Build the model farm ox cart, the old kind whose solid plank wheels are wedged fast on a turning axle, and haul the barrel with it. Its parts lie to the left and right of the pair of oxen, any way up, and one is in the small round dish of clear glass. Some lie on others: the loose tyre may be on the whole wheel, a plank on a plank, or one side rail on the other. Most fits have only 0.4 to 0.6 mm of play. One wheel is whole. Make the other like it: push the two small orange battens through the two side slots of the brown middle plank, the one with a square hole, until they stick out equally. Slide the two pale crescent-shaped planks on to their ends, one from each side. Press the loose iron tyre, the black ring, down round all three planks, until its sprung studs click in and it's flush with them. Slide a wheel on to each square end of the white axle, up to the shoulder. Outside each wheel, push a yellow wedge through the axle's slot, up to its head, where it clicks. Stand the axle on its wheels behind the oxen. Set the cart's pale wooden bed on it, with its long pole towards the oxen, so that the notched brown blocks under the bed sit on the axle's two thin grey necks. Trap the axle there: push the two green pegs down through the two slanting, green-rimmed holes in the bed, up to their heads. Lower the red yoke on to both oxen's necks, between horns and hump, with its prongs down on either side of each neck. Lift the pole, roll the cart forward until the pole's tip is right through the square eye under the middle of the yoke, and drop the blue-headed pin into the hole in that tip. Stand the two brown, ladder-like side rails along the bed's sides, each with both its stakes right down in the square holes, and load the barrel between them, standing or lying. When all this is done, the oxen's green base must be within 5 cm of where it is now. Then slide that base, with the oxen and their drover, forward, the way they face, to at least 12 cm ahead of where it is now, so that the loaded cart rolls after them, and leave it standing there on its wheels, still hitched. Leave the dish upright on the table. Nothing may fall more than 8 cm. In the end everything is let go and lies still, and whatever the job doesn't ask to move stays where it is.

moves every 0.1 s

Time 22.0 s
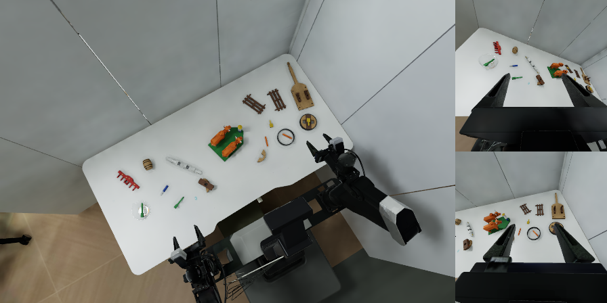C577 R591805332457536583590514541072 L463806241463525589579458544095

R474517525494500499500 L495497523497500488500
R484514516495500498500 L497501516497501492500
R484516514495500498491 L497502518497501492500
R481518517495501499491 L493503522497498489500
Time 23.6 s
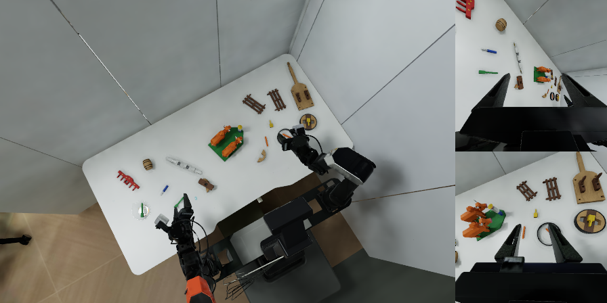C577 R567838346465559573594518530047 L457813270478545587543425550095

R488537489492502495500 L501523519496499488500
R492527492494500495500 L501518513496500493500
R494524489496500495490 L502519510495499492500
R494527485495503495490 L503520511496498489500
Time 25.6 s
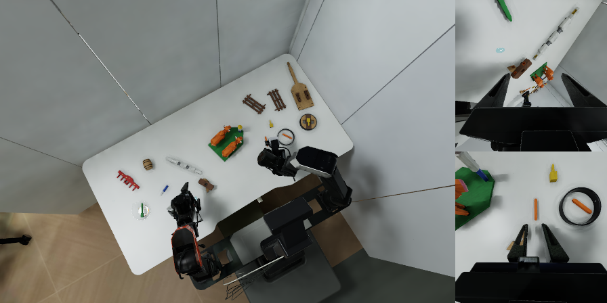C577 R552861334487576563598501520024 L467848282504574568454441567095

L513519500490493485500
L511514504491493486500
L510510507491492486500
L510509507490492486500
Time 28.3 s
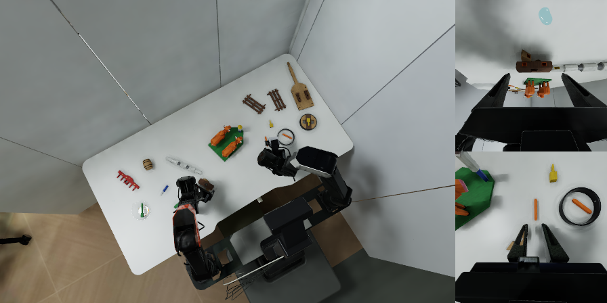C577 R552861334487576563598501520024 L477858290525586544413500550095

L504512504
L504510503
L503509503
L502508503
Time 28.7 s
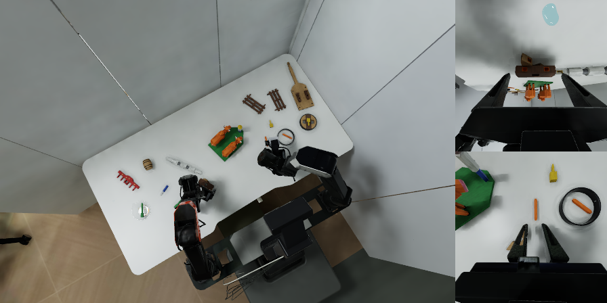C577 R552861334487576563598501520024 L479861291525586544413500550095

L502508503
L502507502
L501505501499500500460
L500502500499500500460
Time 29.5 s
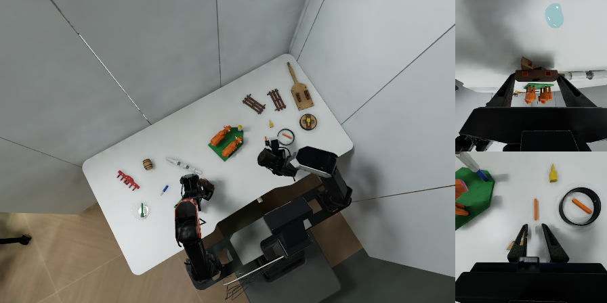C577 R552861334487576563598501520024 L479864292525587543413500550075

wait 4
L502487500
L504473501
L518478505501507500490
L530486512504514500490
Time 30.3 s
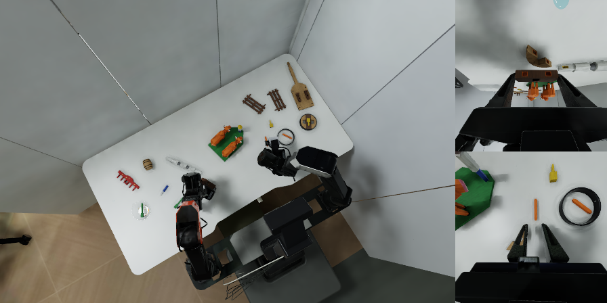C577 R552861334487576563598501520024 L483858292527587541416500554075

L529496509502513500490
L531504506500513499490
L534507507500514499490
L535508507499514499490
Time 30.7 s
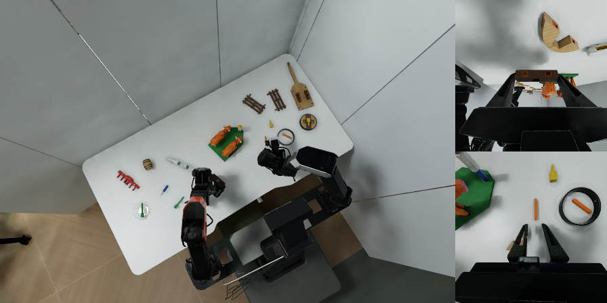C577 R552861334487576563598501520024 L495859296534587537427500569075

L536508507499514500490
L538508507500514500490
L537508507500514500490
L525507503499509500490
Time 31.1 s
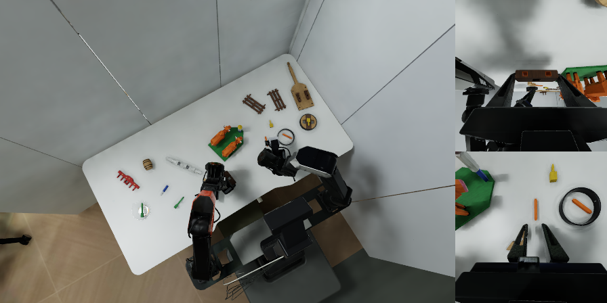C577 R552861334487576563598501520024 L507860298539587531439499579075

L519508503499507499490
L517508503499507499490
L516508504500506500490
L515507502500505500490
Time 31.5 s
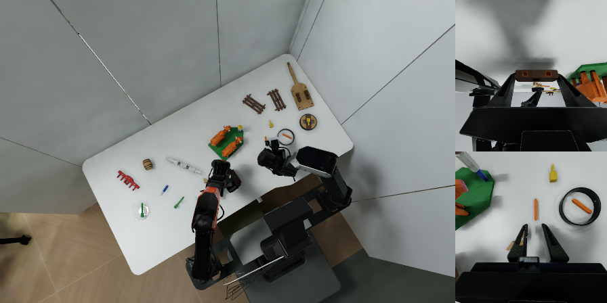C577 R552861334487576563598501520024 L513863300542587527446500584075

L512506501500504500490
L509504502500503500490
L504505501
L501507501
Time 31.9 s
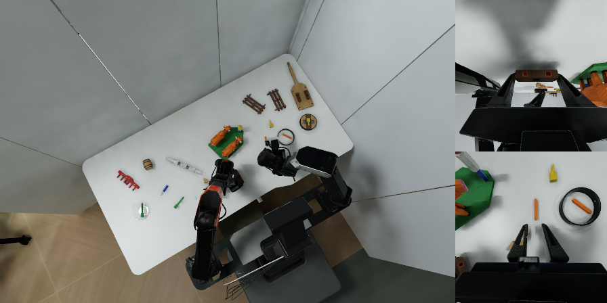C577 R552861334487576563598501520024 L517865300543587525450500586075

L499509500
L498509500
L499506500
L499503499
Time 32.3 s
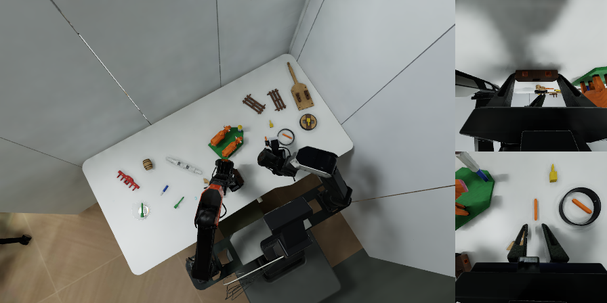C577 R552861334487576563598501520024 L517867301543586526450499587075

hold
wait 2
R500506504
R501510507
R502512508499501499500
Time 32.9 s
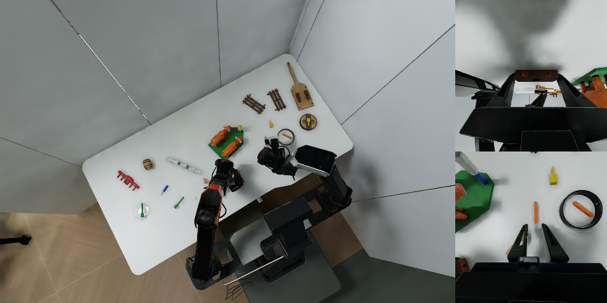C577 R553862336487576564598501519024 L517867301544586526450499587075

R502511506
R502509505
R500505503
R499505503
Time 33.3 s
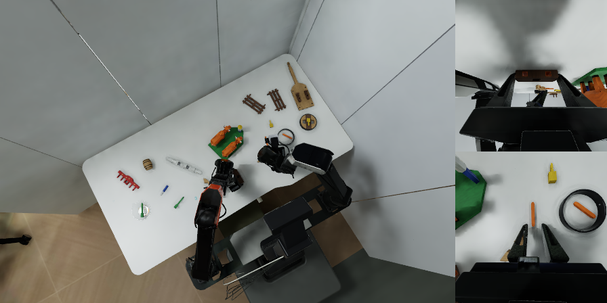C577 R553865338488576563598500518024 L517867301544586526450500587075

R498505504
R498506505
R498505504
R498503502500500501476
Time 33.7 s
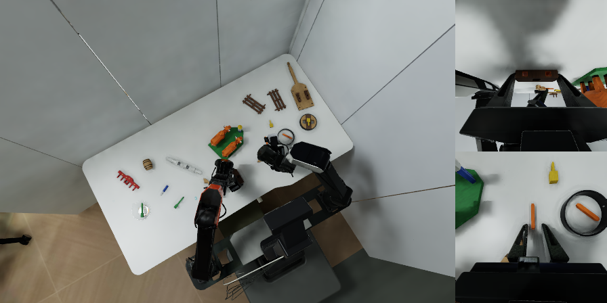C577 R553867340488577563598500518017 L517867301544586526450500587075

R499502501500500501476
R499501500500500500490
R499501500500500500495
R499500500500500500495
R499500499500500500495
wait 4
R499487498
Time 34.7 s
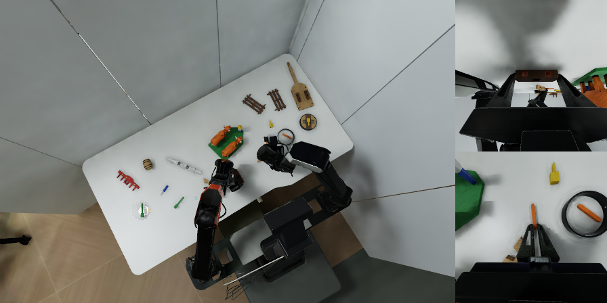C577 R553867340488576563598500518006 L517867301544586526450500587075

R498473497
R496474495498493499495
R492481494496486498495
R495491491494484496495
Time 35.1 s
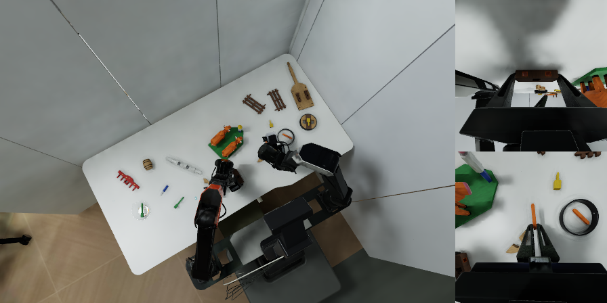C577 R551859337483580558595497531006 L517867301544586526450500587075

R495494491494484496495
R495494491495484496495
R494492491495484497495
R494492490495483497495
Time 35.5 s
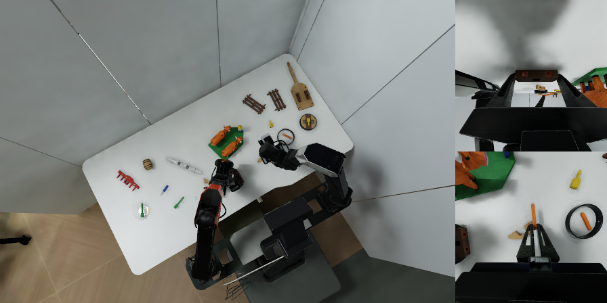C577 R549858332476586545584494555006 L517867301544586526450500587075

R494493491496483498495
R494494491496483498495
R495495490495483498495
R494495490496483500495
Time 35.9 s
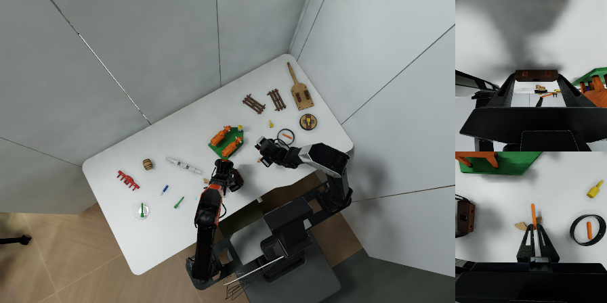C577 R546857327469590531566496575006 L517867301544586526450500587075

R494496491496483500495
R495498490496482500495
R494500490497483501495
R495501490497483502495
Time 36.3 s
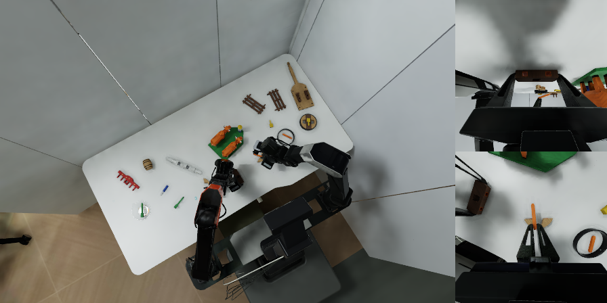C577 R543856322462591517543501590006 L517867301544586526450500587075

R495502489497482502495
R495503490497483502495
R495505489497483503495
R495507489498483504495
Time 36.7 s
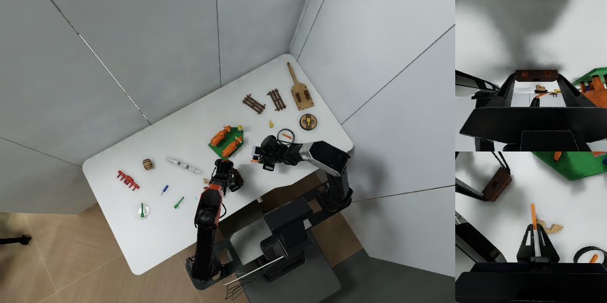C577 R541857317455589503517506598006 L517867301544586526450500587075

R496507489498483504495
R496508488498483505495
R496510489498483505495
R496511489498483506495
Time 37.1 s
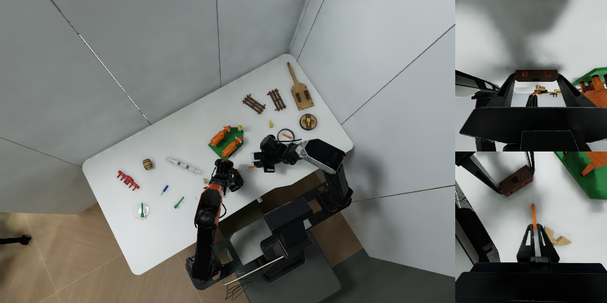C577 R538860312449585488489508599006 L517867301544586526450500587075

R496510489498484507495
R496510489499485507495
R496510489499485508495
R498507493499491505495
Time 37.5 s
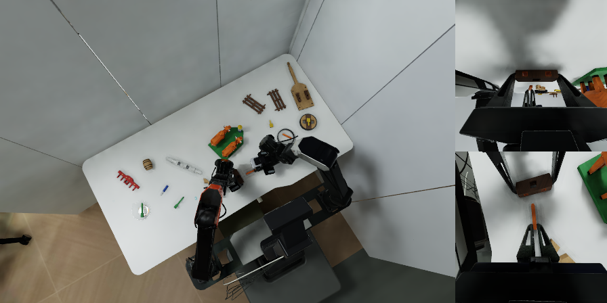C577 R535863308445579475467507594006 L517867301544586526450500587075

R499506495500494503495
R497504494500493504495
R497504494500493504495
R496505495500496502495
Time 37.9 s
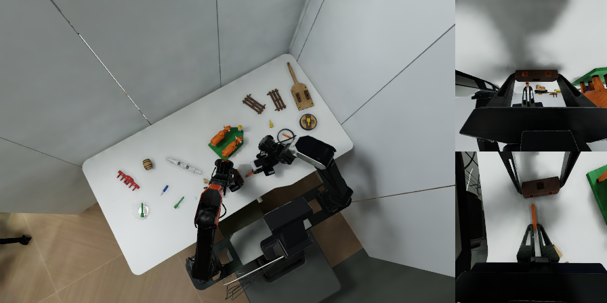C577 R534865306443577470458505591006 L517867301544586526450500587075

R495504496
R494503496
R494503495
R495502496
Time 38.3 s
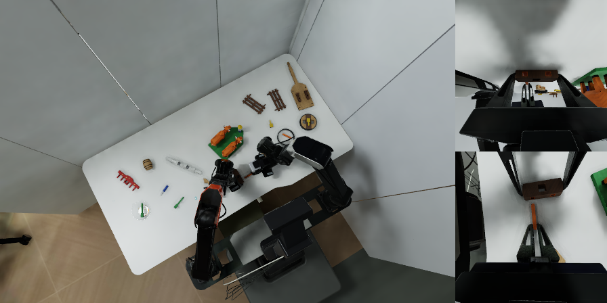C577 R533866304443577469458505591006 L517867301544586526450500587075

R497501498
hold
hold
hold
hold
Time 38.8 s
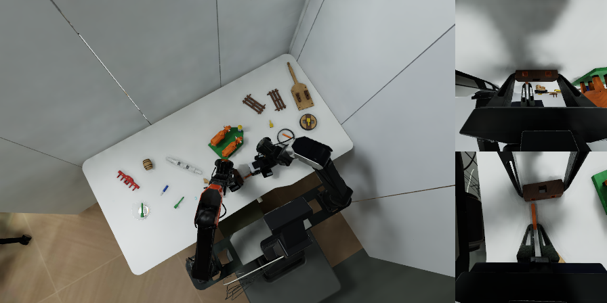C577 R532866304443576469458505591006 L517867301544586526450500587075

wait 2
R498499500
R496499499501500500495
R497499499
hold
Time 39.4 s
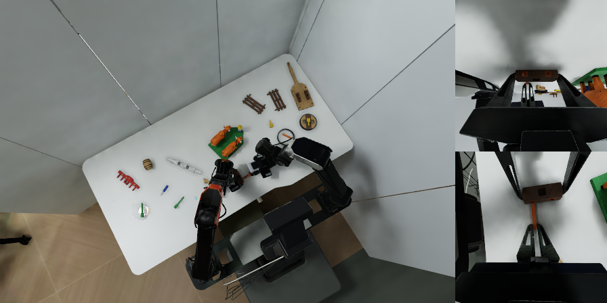C577 R531866304443577470458504591006 L517867301544586526450500587075

hold
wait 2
R499500499
R497500498500499499495
R497500497
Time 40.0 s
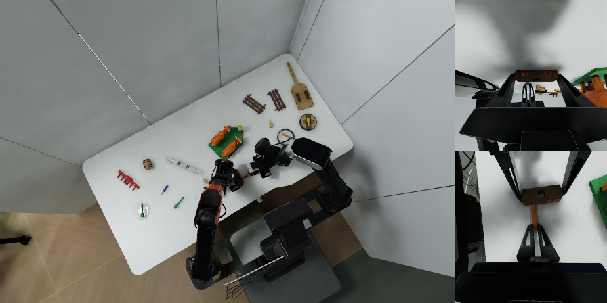C577 R530866304443577470458504590006 L517867301544586526450500587075

R497500497
R496500497
R495500497
R494500496
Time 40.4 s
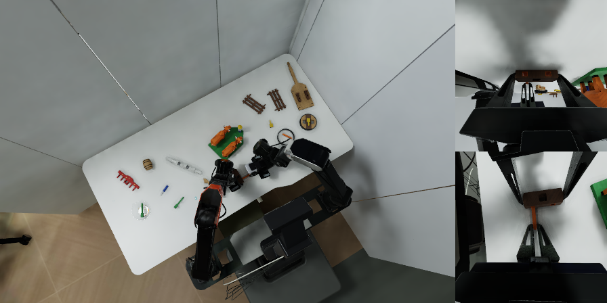C577 R529866303444577470457504590006 L517867301544586526450500587075

R493500496
R494501496
R494501496
R494500496
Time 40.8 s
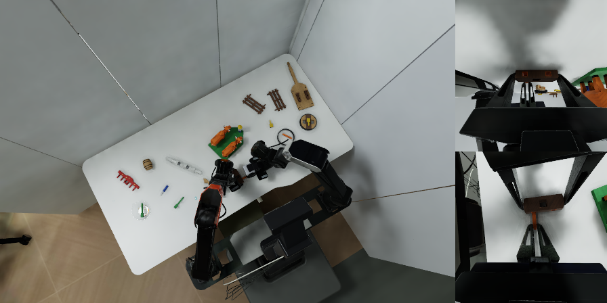C577 R527866301444577470457505590006 L517867301544586526450500587075

R494500496
R494500496
R494501496
R494501496
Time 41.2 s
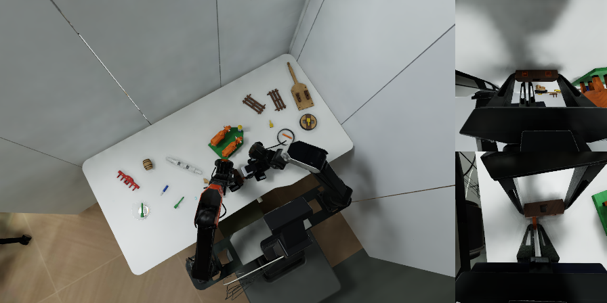C577 R525866300444577470457504590006 L516867301544586526450500587075

R494501496
R492500495
R500500500
R500500500500500500495 L502500501
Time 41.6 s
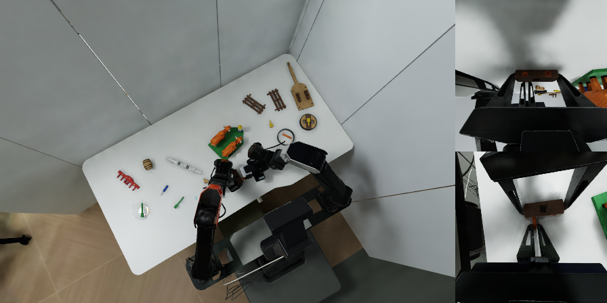C577 R524866300445578471458504591006 L516867301543586526450500586075

L502500501
hold
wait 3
R500501500500498501495
R498501499
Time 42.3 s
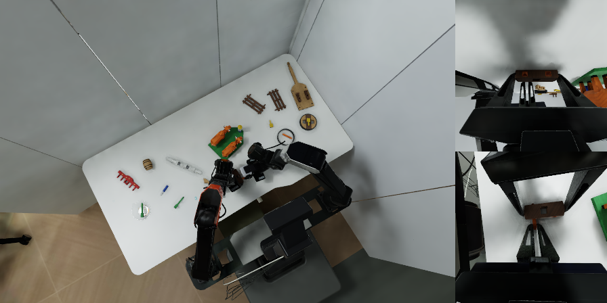C577 R524866300444578470457504590006 L516867301544586526450499587075

R496501497
R495501497
R495501496
R496500497
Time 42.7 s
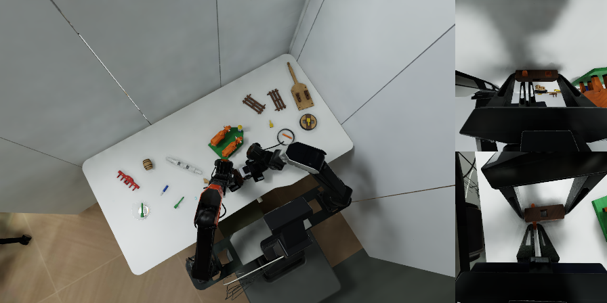C577 R522866299444577470457504590006 L516867301544586526450499587075

R497500498
R499500498
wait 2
R499500499500500500514
R500500499500500500510
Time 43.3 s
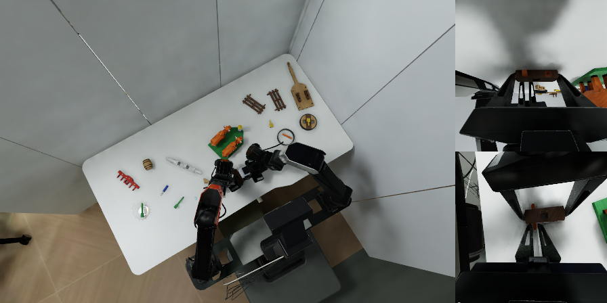C577 R522866299444577470457504590012 L516867301544586526450499587075

R500500499500500500506
hold
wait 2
R507490504
R514481509
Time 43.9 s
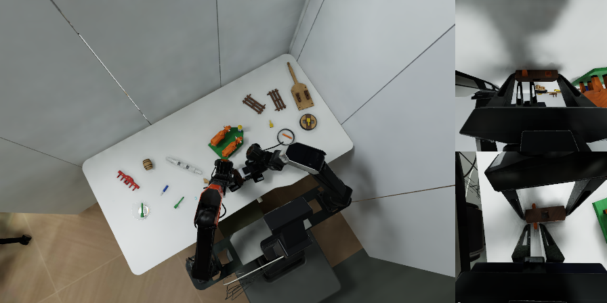C577 R523864299445577469456504590015 L516867301544586526450499587075

R522480518500505497500
R526485526501510494500
R529493529501513490500
R529497530501515489500
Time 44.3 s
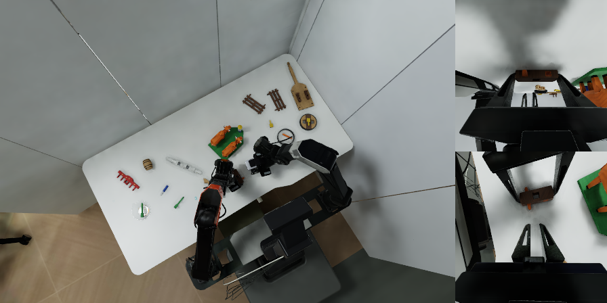C577 R532860307449583476468507594015 L516867301544586526450499587075

R519499520501510493500
R519499520501509493500
R525500525500512490500
R518499521501510494500
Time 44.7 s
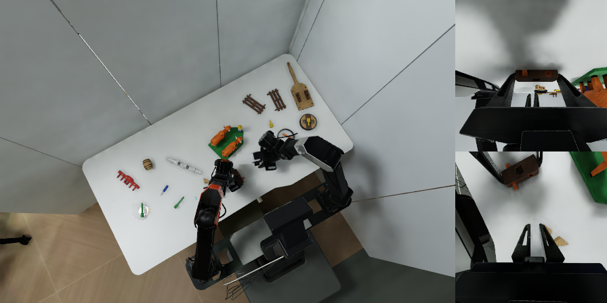C577 R540860315456588484482509598015 L516867301544586526450499587075

R518498522501511494500
R525499525501513491500
R519498520501510493500
R519498521500510493500
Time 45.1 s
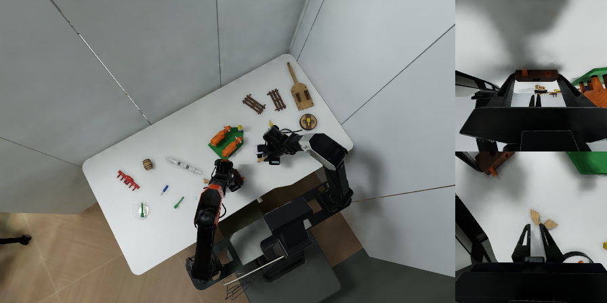C577 R547860322463592490496509600015 L516867301544586526450499587075

R524499526500513491500
R519499521501510493500
R519499520500510493505
R525500524500513490505
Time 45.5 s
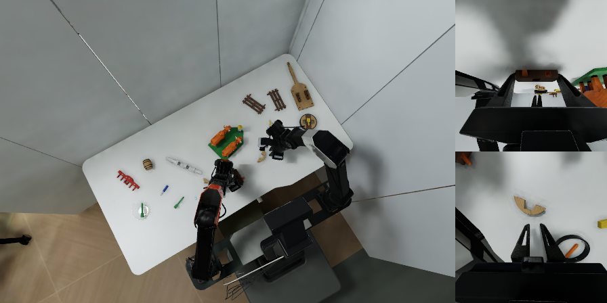C577 R555859329472596495511508599018 L516867301544586526450499587075

R520499521501510493500
R520499521500509494500
R526500524499512490500
R521500521500510492500
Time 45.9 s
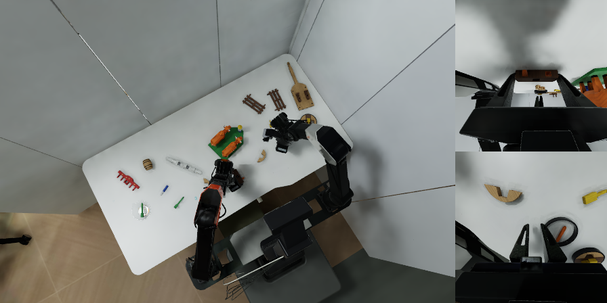C577 R563859338482598499525505597020 L516867301544586526450499587075

R519500519500509494500
R521500519500510492500
R522500521500511492500
R513500512499506496500
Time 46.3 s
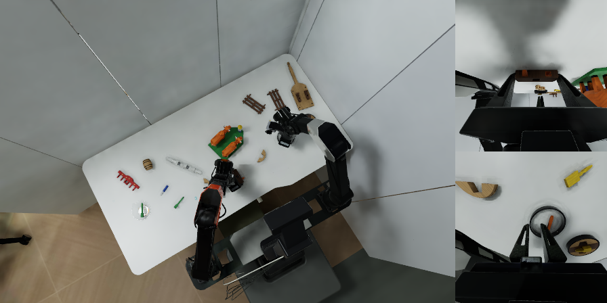C577 R569859344490600501536503593020 L516867301544586526450499587075

R512500510499505497500
R512499510500505496500
R513500511500506495500
R511500509500505496500
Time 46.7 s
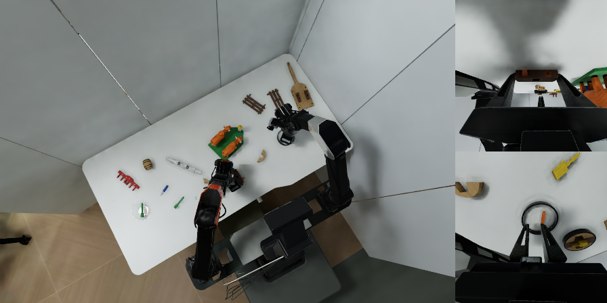C577 R572859347495600501542501591020 L516867301544586526450499587075

R510500508499504497500
R509499507499503497500
R509500507500504497500
R509500507500504498500
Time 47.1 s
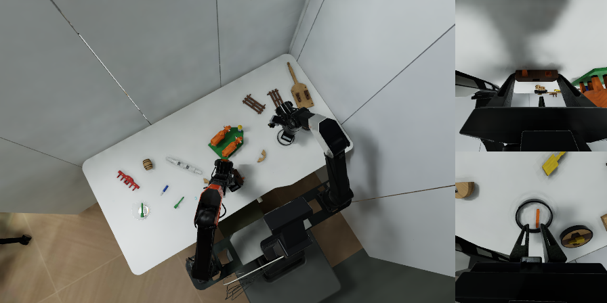C577 R574859350498600501545500589020 L516867301544586526450499587075

R509500506500503498500
R507500504
R505500501
R504500501
R504500501
R504500501
